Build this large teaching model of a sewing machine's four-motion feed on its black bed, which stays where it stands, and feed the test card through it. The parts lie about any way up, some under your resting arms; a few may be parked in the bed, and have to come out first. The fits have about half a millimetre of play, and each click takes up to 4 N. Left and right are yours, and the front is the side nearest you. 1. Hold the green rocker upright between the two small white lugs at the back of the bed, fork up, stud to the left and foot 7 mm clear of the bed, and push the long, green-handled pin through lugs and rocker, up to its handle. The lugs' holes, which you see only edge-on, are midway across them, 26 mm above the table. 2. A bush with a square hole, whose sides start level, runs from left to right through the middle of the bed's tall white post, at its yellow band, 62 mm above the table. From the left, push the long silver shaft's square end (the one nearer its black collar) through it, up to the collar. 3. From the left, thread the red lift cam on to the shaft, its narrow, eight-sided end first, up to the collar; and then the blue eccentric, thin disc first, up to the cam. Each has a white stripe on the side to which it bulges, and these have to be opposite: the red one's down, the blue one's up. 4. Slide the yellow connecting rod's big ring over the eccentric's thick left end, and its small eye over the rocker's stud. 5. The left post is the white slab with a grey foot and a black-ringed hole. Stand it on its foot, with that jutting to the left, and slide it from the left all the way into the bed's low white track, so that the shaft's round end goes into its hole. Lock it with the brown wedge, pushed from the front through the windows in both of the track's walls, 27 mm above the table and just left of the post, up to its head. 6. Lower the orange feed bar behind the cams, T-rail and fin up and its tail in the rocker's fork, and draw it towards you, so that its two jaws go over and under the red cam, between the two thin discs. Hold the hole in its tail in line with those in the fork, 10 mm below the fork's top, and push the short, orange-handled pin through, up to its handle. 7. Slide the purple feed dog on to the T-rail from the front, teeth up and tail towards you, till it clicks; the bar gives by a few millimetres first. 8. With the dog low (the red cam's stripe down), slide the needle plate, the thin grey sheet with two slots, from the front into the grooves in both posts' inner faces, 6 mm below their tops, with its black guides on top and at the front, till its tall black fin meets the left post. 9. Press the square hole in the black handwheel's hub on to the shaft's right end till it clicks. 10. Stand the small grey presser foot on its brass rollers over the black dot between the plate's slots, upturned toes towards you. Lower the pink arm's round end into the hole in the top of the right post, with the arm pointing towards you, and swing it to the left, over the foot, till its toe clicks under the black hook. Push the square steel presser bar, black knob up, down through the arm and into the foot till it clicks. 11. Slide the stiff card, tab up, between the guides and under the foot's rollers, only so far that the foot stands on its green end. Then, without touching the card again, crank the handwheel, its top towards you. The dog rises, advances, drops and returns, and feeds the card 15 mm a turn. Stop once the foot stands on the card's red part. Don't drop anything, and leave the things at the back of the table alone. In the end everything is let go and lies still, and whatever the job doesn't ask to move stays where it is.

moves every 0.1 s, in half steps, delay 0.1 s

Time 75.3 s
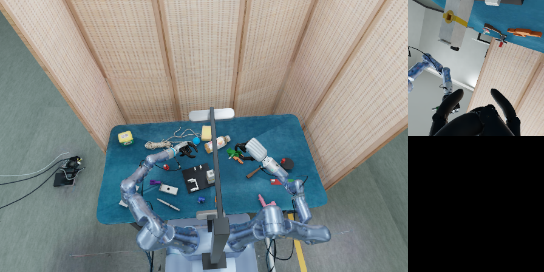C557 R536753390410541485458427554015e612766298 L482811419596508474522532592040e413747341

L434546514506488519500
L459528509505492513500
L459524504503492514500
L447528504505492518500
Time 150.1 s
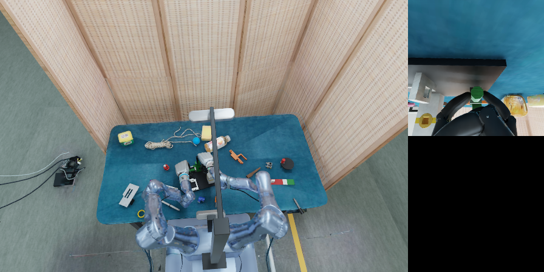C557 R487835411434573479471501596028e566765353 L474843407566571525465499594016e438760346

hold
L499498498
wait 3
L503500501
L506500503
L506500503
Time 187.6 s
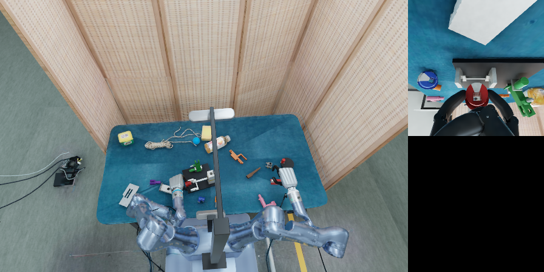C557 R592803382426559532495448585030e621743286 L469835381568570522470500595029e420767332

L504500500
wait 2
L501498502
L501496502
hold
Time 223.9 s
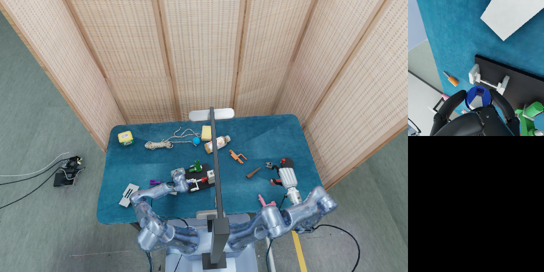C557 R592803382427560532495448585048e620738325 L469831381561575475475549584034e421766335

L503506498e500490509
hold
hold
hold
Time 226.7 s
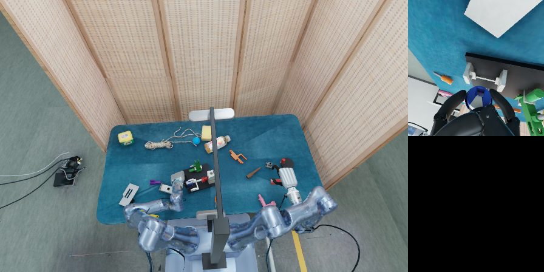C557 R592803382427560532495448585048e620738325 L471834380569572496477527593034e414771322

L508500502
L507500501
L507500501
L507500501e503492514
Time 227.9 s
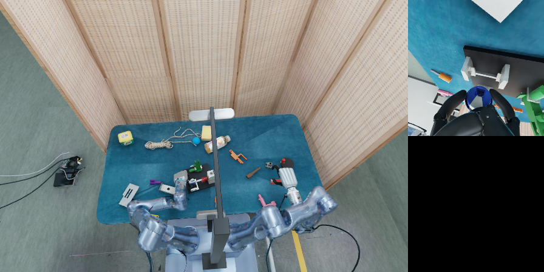C557 R592803382427560532495448585048e620738325 L476834382570572496477527593034e418771326

L504502503
L505500502
L507500501
L507500501
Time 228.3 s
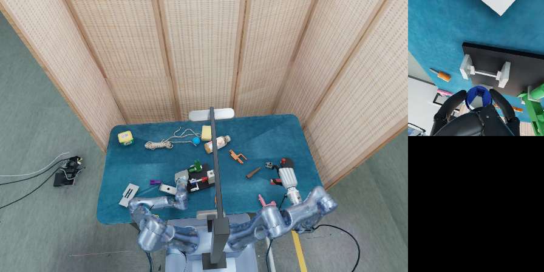C557 R592803382427560532495448585048e620738325 L477834382569572496477527593034e419770328

L508500502
L510500501e506492515
L510500501e505490518
L507498501
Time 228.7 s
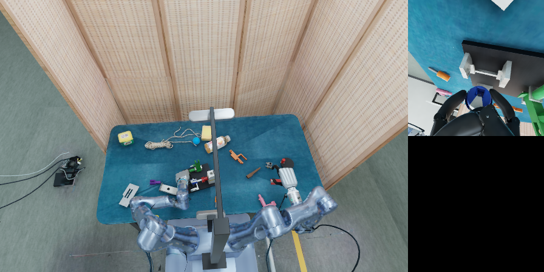C557 R592803382427560532495448585048e620738325 L478834382569572496476527593034e420769330

L504498500
L504498500
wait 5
L505500502
L508500502
L511500503
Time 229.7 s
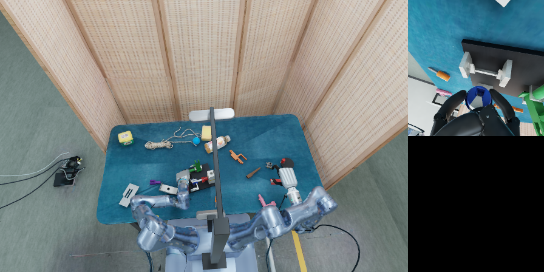C557 R592803382427560532495448585048e620738325 L479834383569572496476527593034e421769331

L512498505
L514498504
L515498503
L500500500500500500490
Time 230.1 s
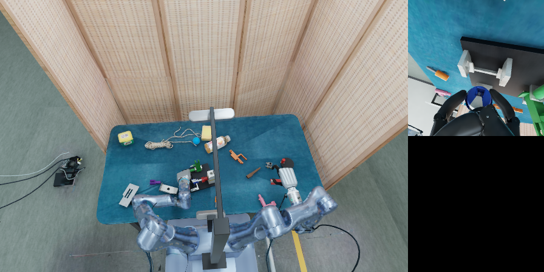C557 R592803382427560532495448585048e620738325 L479834383569573497476527593034e422769332

L500500500
hold
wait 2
L504500503
L506500503
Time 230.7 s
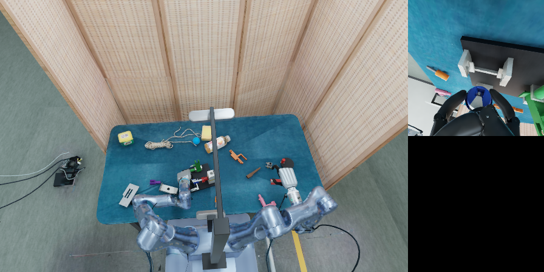C557 R592803382427560532495448585048e620738325 L480834383569573497476527593034e422769332

L505500502
L504500500
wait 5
L502498499
L500498500
hold
hold
hold
hold
L497500499499498503490
L495500498
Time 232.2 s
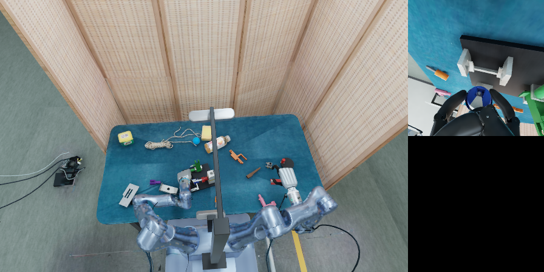C557 R592803382427560532495448585048e620738325 L480834383569573497475527593034e423769332

L495500498
L495500498
L495500498
L495502498
L496502500
L496502500
L496502500
L496502500
L496502500
L497502499
L497500499
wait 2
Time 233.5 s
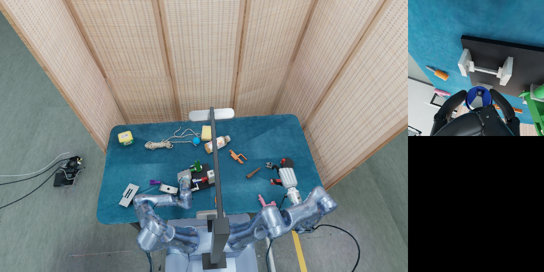C557 R592803382427560532495448585048e620738325 L480834383568573497475527593033e423769333

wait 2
L500502500
L504502500
L507502501
L508500502
L506500503e508488518
L507500501e509486520
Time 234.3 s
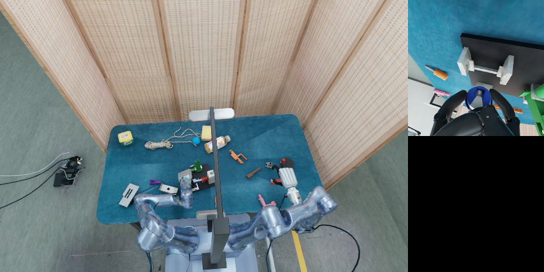C557 R592803382427560532495448585048e620738325 L481834383568573497474527593033e424769334

hold
hold
hold
hold
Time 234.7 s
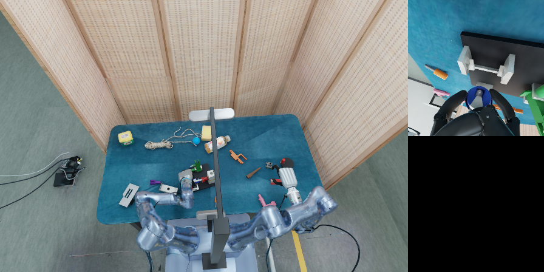C557 R592803382427560532495448585048e620738325 L482834383568574497474527593033e425768335

L505500502
L508500502
L510500501
L510500501
L510500501e511490517
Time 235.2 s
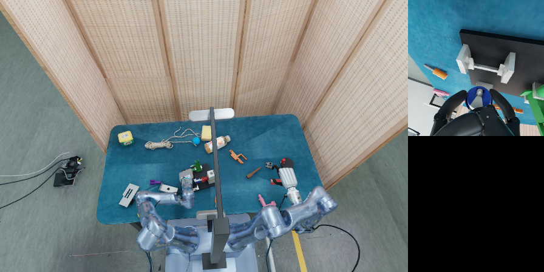C557 R592803382427560532495448585048e620738325 L483834384568574497475527593033e426767336

L510500501e511486519
L509500504
L511500503
L500500500
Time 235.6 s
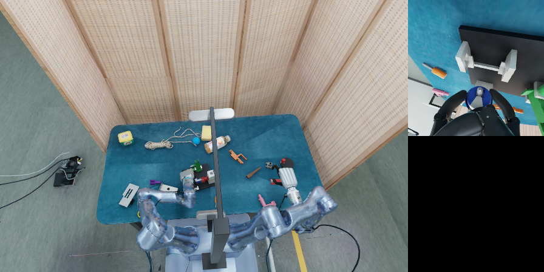C557 R592803382427560532495448585048e620738325 L484834384567574497474527593033e427766338

L500500500
hold
hold
hold
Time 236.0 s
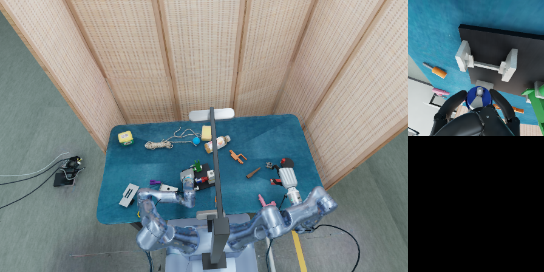C557 R592803382427560532495448585048e620738325 L484834384568573497475527593033e427766338

L503500501
hold
L505500502
L505500502
L500500500
L500500500
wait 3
L503500501
L505500502
L505500502
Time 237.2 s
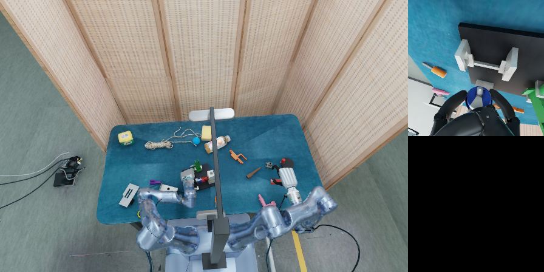C557 R592803382427560532495448585049e620738325 L485834384568573497475527593033e428766339

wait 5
L500500500
L499498498
L500498500
L500500500
hold
hold
L500500500500500500522
L500500500500500500522
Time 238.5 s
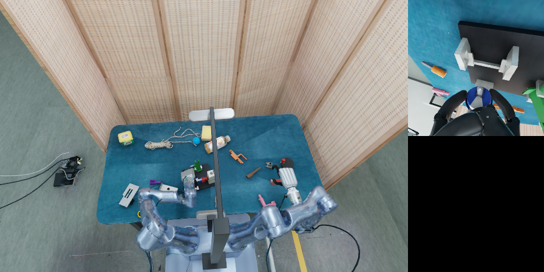C557 R592803382427560532495448585049e620738325 L485834385568573497475527593033e428766339

L500500500500500500518
L499500498500500500505
hold
hold
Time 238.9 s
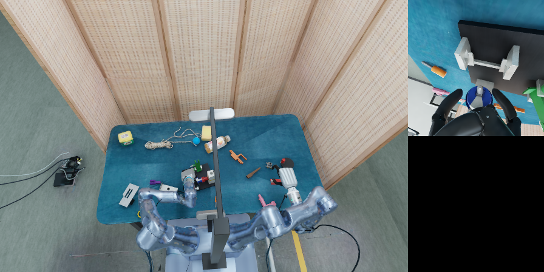C557 R592803382427560532495448585049e620738325 L485834384568573497475527593043e427765339

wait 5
L480478502500500500540
L461456503500500500540
L446454489494492501529
L447462470485486502512
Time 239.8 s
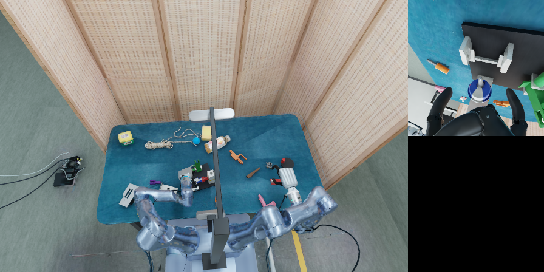C557 R592803382427560532495448585049e620738325 L480829384568573497474528593081e424763339

L467478473487488501507
L472488465484484500500
L472494445477478499500
L478496460482484501500
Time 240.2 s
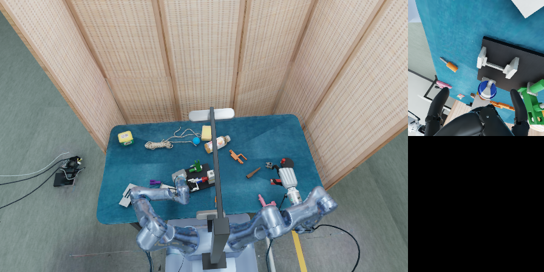C557 R592803382427560532495448585049e620738325 L473824377568573496464538585088e421761338

L479500459483484503500
L471500448479478503500
L478500457483484503500
L471502461486482503500e496492505
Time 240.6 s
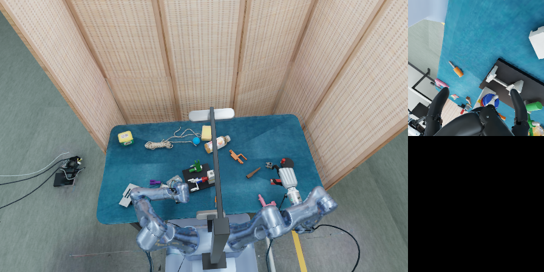C557 R592803382427560532495448585049e620738325 L467824368568574496453548574088e421762338

L462506452484476504500e493488504
L464504460486484508500
L463506461489482509500
L455508456487474510500
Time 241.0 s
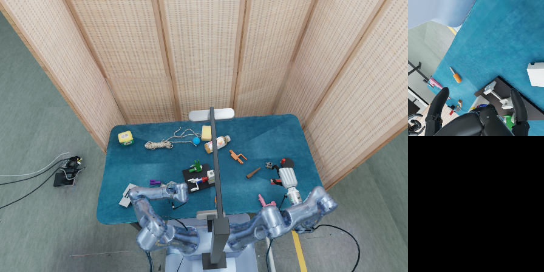C557 R592803382427560532495448585049e620738325 L461825360566576498441552562088e420761338

L463508459488480507500e490484506
L463506463490480508500e487476510
L451504456489478513500
L460504465490482510500
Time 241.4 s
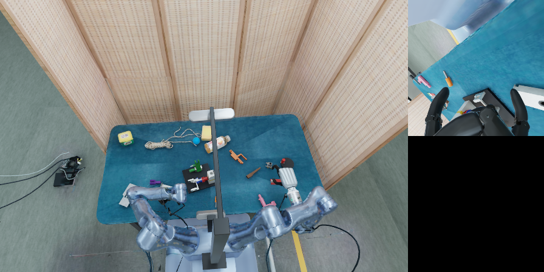C557 R592803382427560532495448585049e620738325 L452826352561579504429552547088e418759338

L460504465491480512500e490488503
L451504461492472514500e489476509
L457500469493482513500
L458500470496482514500
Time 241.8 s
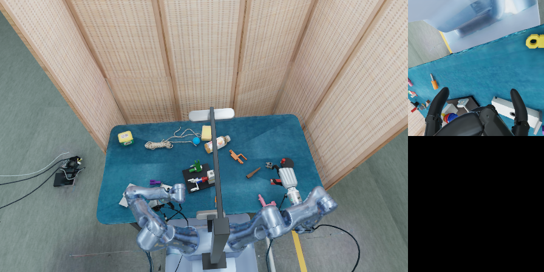C557 R592803382427560532495448585049e620738325 L443827345553585509418548532088e416758338

L448500465495474516500e490478506
L458500470493482513500
L460500474496482514500
L449504466496474518500
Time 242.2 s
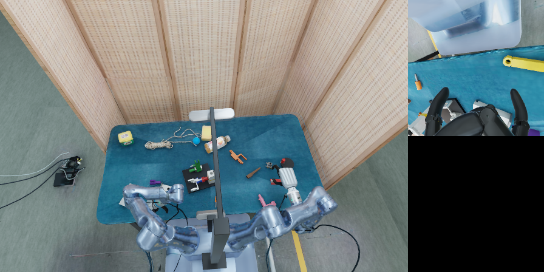C557 R592803382427560532495448585049e620738325 L435827340543589514410540518088e414755338

L459502472496482514500e494482506
L463502475499482514500e497484506
L454506471499476519500
L443510463497470524500
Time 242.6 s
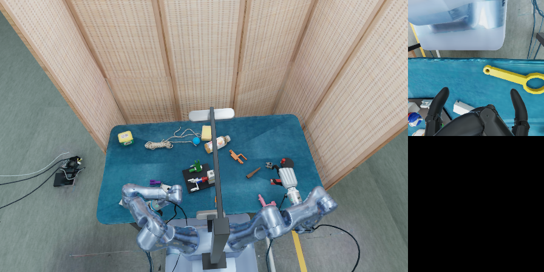C557 R592803382427560532495448585049e620738325 L426828334529594519404529502088e413753338

L445510462500470525500
L447512463500472525500e502498503
L447512463500472525500e504494507
L454520471501476522500
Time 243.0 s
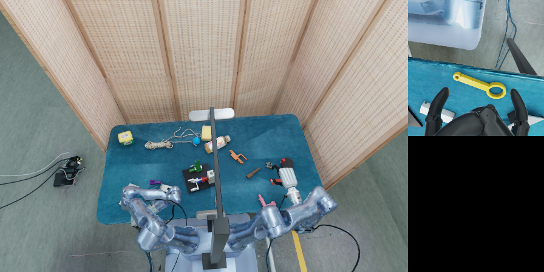C557 R592803382427560532495448585049e620738325 L413831326504597525403509479088e413756336

L463526475501480518500
L473528481502484512500
L487516489501490506500e512488518
L498518497e518480529
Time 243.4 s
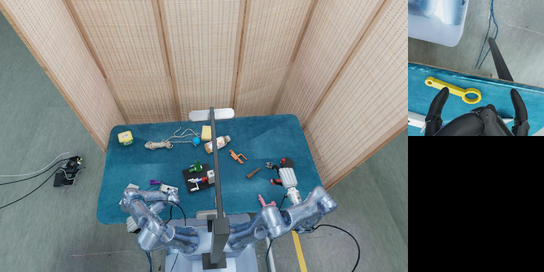C557 R592803382427560532495448585049e620738325 L407835322492596525405500469088e414757336

L501522502
L500522500
L503520501
L503518501e519494517
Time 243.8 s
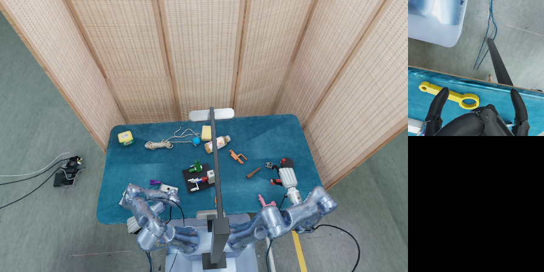C557 R592803382427560532495448585049e620738325 L406838322491596525405500468088e416756339

L503518498e520492519
L502516499
L500514500
L503510501
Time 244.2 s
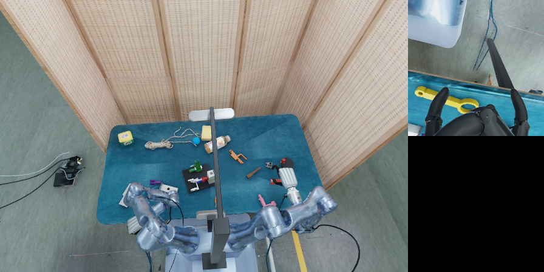C557 R592803382427560532495448585049e620738325 L406841322491596525405500468088e418755341

L503506501
L503502501
L504502500
hold
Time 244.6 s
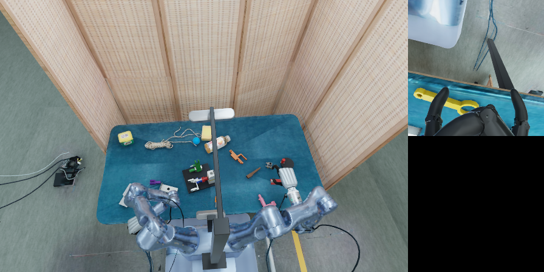C557 R592803382427560532495448585049e620738325 L406842322491596525405500468088e419756341

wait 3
L502508499
L500514500
L500512500
L499512503
L500514504
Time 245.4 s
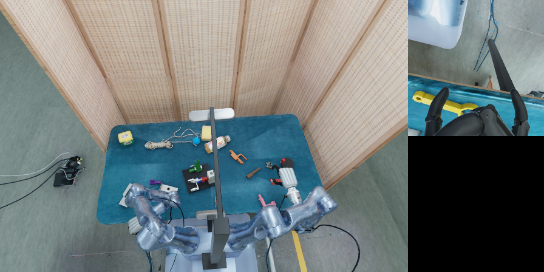C557 R592803382427560532495448585049e620738325 L406844322492596525405500468088e420757341

L500510504
L499504507
L498502513
L499502514e511492512
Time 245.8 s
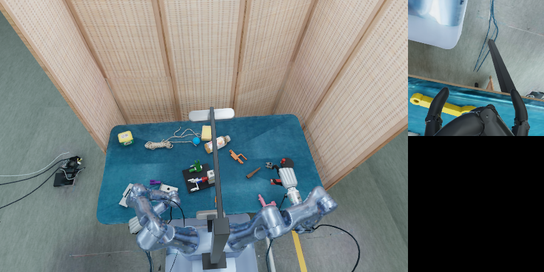C557 R592803382427560532495448585049e620738325 L406846324491596525405500468088e421758341

L501502513e511492512
L498500513
L496498514
L496498514
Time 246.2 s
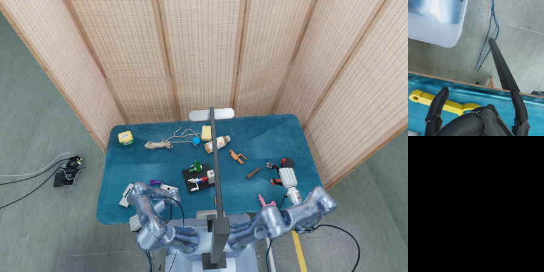C557 R592803382427560532495448585049e620738325 L406846326492596525405500468088e422757343

L499498514
L499500514
L499500514
L499500514
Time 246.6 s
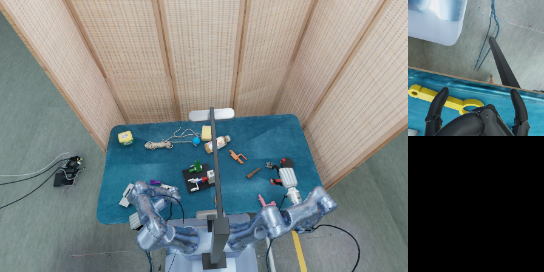C557 R592803382427560532495448585049e620738325 L406846329492596525405500468088e423756343

L501500513
L501500513
L501500513
L501500511
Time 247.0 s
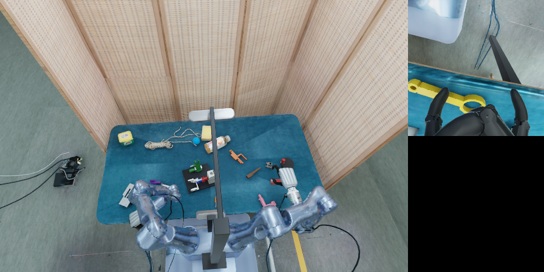C557 R592803382427560532495448585049e620738325 L406846332491596525405500468088e424756344

L501500511
L501502513
L501502513
L502502515
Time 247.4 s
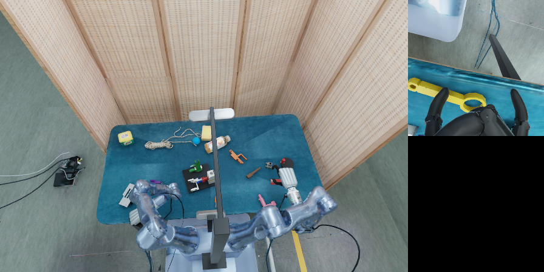C557 R592803382427560532495448585049e620738325 L405845334491596525405499468088e425755345

L502502515
L502502512
L502502512
L503502514
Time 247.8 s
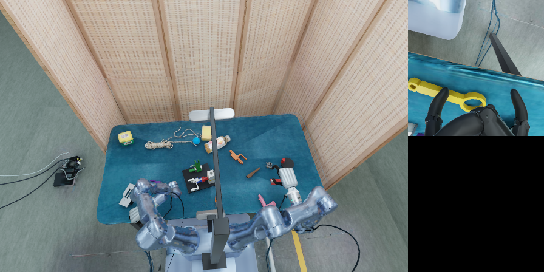C557 R592803382427560532495448585049e620738325 L405845336491596525405499468088e426755345

L503502514
L502502512
L502502515
L502504512
